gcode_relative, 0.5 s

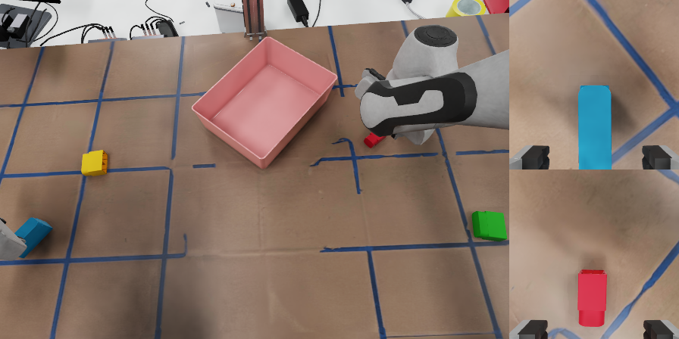R 607 -311 87, -1 1 -100, -79 -62 0, 64. L 367 585 91, 0 -1 -100, -62 -79 0, 63. Camera 170 -18 804, 42 4 -91, -2 -100 -6

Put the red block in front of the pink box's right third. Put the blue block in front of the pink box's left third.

T1 G91 G1 X1.9 Y0.6 Z-10.0 A0.0 B0.0 C-0.3 S64.0
T2 G91 G1 X0.6 Y0.5 Z-0.8 A0.0 B0.0 C0.0 S64.3
